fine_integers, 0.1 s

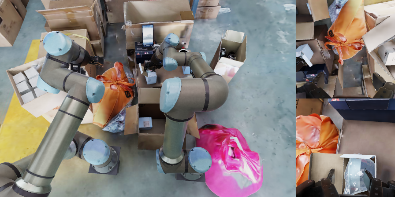R 585 32 446, 4 39 -92, 32 -88 -36, 56. L 374 307 732, 49 0 -87, 0 100 -1, 88. Camera -178 -3 1403, 49 2 -87, 7 -100 1
58476,3204,44620,-27113,-4369,-1506,5575,37414,30740,73208,-61,26266,-55,8759

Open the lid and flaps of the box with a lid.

58894,2435,45359,-27272,-6996,-1089,3348,37414,30739,73211,-60,26266,-55,8760
